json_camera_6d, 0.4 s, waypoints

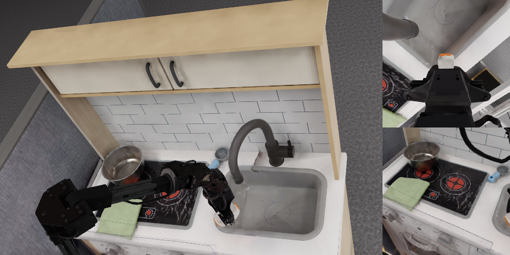R 70 188 969, 32 63 71, 46 55 -69, 25. Camera 957, -31 -64 -70
{"arm": {"position": [0.070, 0.188, 0.969], "rotation": [0.828, -0.549, 0.114, 0.462, 0.551, -0.695], "gripper": 0.025}}

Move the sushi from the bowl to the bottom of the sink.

{"arm": {"position": [0.140, 0.184, 0.962], "rotation": [0.840, -0.534, 0.100, 0.442, 0.565, -0.697], "gripper": 0.015}}
